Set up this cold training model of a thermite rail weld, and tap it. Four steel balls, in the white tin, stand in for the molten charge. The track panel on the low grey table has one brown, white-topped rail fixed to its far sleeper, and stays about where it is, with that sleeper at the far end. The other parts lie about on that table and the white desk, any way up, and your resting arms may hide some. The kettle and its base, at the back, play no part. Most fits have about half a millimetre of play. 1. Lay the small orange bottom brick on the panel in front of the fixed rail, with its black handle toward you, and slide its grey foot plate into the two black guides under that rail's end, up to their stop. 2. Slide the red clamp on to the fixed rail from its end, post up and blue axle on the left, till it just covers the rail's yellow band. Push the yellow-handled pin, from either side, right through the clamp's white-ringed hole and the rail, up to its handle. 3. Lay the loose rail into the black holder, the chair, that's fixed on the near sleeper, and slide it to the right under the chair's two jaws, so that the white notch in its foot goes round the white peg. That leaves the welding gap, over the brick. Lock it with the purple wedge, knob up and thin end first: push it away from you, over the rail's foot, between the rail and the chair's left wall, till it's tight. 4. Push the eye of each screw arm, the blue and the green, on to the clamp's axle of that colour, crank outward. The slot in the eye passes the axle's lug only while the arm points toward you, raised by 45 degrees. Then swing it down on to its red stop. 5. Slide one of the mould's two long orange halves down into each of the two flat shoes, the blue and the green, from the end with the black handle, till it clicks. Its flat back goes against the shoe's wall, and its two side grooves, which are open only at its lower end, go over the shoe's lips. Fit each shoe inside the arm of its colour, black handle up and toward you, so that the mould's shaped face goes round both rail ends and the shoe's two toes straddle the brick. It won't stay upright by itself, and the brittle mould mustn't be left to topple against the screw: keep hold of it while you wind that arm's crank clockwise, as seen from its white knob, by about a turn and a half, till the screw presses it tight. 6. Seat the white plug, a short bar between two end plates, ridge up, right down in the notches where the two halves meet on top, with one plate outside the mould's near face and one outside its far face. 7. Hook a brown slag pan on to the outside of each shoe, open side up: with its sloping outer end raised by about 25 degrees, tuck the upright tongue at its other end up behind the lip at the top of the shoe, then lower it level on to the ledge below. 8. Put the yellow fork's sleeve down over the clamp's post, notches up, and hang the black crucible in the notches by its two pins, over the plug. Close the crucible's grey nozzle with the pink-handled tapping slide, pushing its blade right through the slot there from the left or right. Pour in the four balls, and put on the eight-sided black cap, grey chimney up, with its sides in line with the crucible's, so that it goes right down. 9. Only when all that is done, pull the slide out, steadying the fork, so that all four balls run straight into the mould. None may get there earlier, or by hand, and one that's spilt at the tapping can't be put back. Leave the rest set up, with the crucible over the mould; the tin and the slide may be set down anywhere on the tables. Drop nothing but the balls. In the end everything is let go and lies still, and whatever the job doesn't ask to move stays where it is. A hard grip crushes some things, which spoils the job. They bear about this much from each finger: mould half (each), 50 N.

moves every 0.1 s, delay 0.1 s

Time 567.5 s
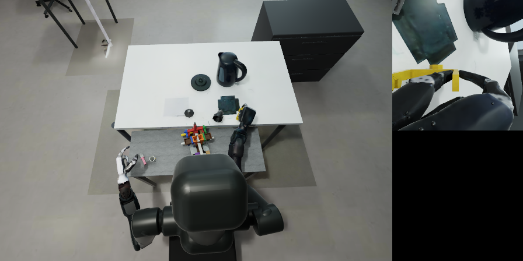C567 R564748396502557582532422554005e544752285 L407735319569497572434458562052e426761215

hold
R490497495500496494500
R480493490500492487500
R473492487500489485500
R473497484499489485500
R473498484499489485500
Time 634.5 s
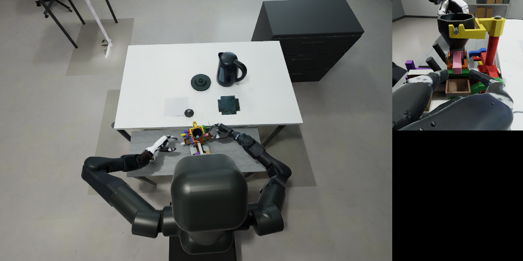C567 R515757356406525477476500597030e599734290 L460757337587549490511502599054e383696287

L462515489500500501500
L463516487500501502500
L465515489501501503500e485509471
L464518490501499506500e486511470
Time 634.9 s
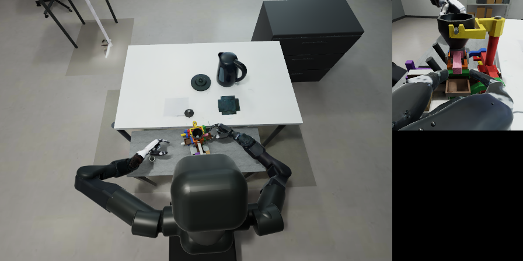C567 R515757356406525477476500597030e599734290 L447760332586549488514500599054e378698277

L463520492502496507500
L464521492502496508500
L466522493502496510500
L467522496502495511500e493507480
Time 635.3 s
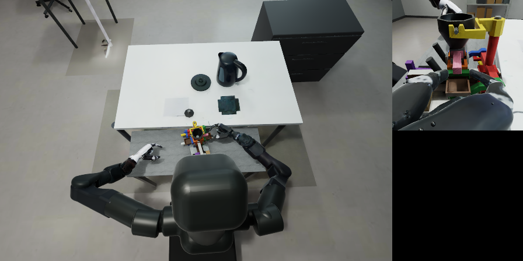C567 R515757356406525477476500597030e599734290 L435767328581557490513498599054e374700269

L471521497502494511500e494509480
L473522495500493510500
L477520495499494509500
L480517496500496508500
